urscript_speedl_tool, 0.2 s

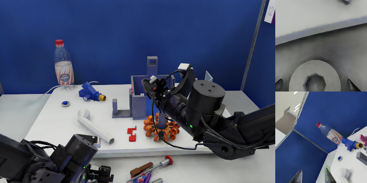R 25 258 510, -57 -12 81, 40 82 41, 26. L -137 497 427, 12 71 69, 98 1 -18, 78. Camera 465, 0 48 88, 100 0 0

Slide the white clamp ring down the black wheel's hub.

speedl(in_tool([0.000, 0.000, 0.000, 0.00, 0.00, 0.00]), a=5) # right
rq_move(178) # right
speedl(in_tool([-0.001, 0.001, 0.017, 0.00, 0.00, 0.00]), a=5) # left
rq_move(28) # left
